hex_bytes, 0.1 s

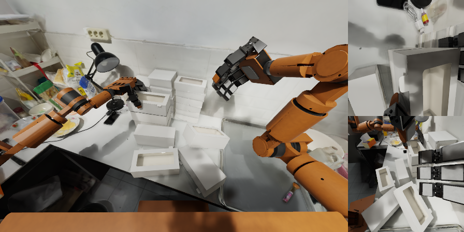R 177 243 443, -81 51 -31, -43 -86 -29, 41, tips -133 -53 131, -140 -100 130, -116 -127 127, -95 -154 115. L -228 469 604, 21 94 -25, -41 32 86, 96, tips -129 43 141, -197 162 117, -166 186 119, -135 208 109. Base. Head 0 45. Camera 708, 0 70 72, 100 0 0

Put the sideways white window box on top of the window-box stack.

800800800800800800A6780080080080080080080080080080080080080480880E800800800359800800800800800800800800800800800800800800800800800
